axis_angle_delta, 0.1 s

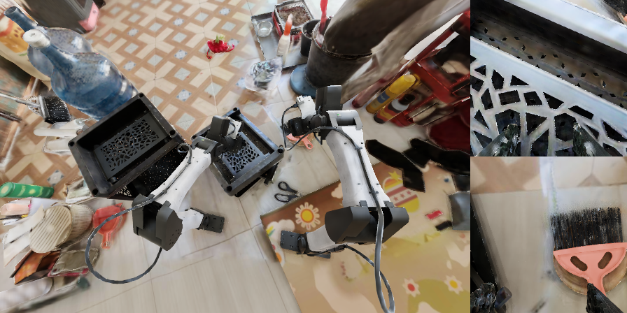R 460 -119 203, 46 26 -85, 50 -87 0, 66. L 372 115 143, 49 -35 -80, -30 -93 22, 39. Camera 89 16 777, 31 15 -94, 19 -98 -10

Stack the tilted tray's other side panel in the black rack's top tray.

right position: 0.0 0.0 0.0; rotation: -0.06 0.99 0.16 0.1; gripper: 6.6
left position: 0.6 0.3 0.8; rotation: 0.43 -0.73 0.53 1.8
